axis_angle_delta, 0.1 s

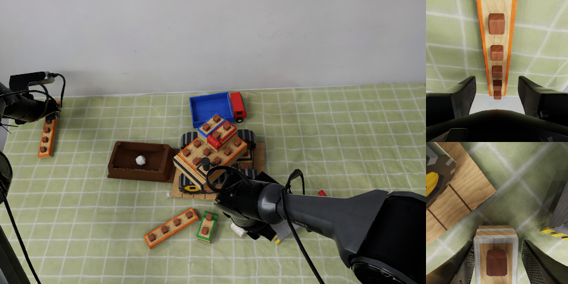R 245 -45 13, 13 -13 -98, -67 -74 1, 45. L 542 511 39, 47 6 -88, -13 99 -1, 54. Camera 13 -3 711, 54 5 -84, 1 -100 -5

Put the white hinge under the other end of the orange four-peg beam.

right position: 0.2 0.2 0.3; rotation: 0.81 -0.34 -0.48 0.5; gripper: 4.5
left position: 1.0 0.2 -0.7; rotation: 0.32 -0.89 0.31 1.1; gripper: 5.5
